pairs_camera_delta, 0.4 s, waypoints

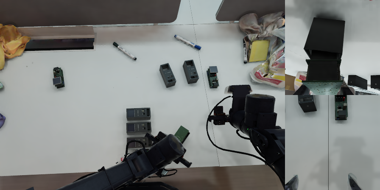R 288 51 645, -3 -22 98, 100 -3 2, 56. L 118 168 665, 50 -6 86, -77 -49 41, 34. Camera 756, 1 -38 -93

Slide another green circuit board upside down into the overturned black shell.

R: position x=+0 y=+0 z=+0 rotation rx=+0.4 ry=+0.4 rz=-0.3 grip=+1 | L: position x=+3 y=+8 z=+3 rotation rx=+5.0 ry=-9.6 rz=+2.2 grip=-34
